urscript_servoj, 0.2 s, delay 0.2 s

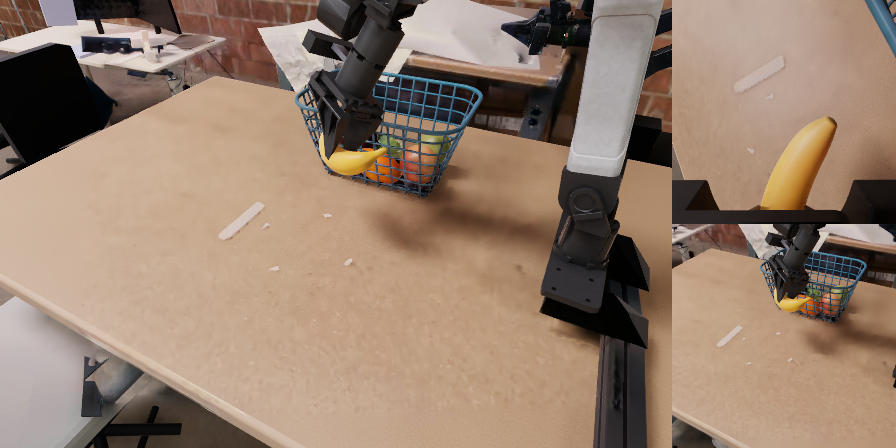R joints -4 99 72 -39 -14 26, 371 35 175, 41 22 -88, -36 -85 -38, 34. Camera 68 552 515, 40 -66 -63, -86 -50 -2
servoj([-0.0691, 1.7314, 1.2585, -0.6781, -0.2523, 0.4497])
rq_move(137)

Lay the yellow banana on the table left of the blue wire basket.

servoj([0.0217, 1.8499, 1.1254, -0.4171, -0.4249, 0.3650])
rq_move(255)
